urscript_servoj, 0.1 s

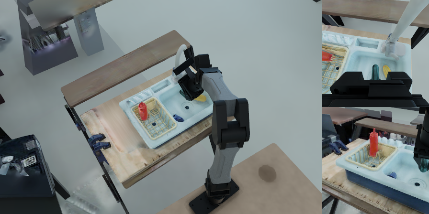R joints -28 101 78 -38 -20 -33, 375 -157 99, 56 9 -82, 18 -98 1, 19. Camera -133 337 1026, 47 -32 -82, -56 -83 0
servoj([-0.4822, 1.7701, 1.3685, -0.6646, -0.3444, -0.5745])
rq_move(191)

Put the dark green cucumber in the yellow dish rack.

servoj([-0.4547, 1.7023, 1.4100, -0.7823, -0.3240, -0.5251])
rq_move(255)
